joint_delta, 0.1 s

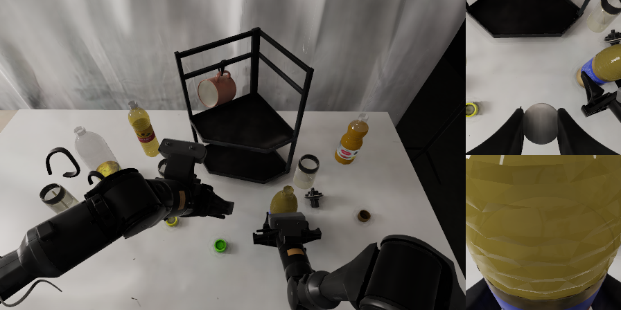R joints 61 111 -28 56 -61 -9, 311 -94 60, 91 11 -41, 11 -99 0, 64. L joints -50 72 -66 15 56 -39, 255 84 264, 51 -24 -83, -29 -95 10, 29. Camera 2 1 717, 62 5 -79, 5 -100 -3

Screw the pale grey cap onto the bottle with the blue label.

R500500500500500500460 L433562451556498439497
